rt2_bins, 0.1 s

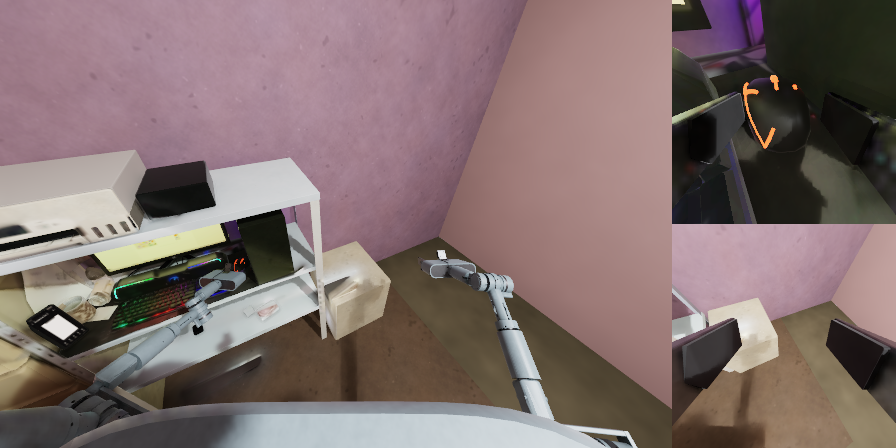R 662 -408 155, 81 0 -59, 2 -100 2, 88. L 735 462 30, 89 -11 -45, -12 -99 1, 77. Base. Camera 22 -2 846, 79 0 -61, 0 -100 0

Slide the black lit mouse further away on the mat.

0 128 128 128 128 128 128 1 129 129 129 128 128 127 32 128 128 128
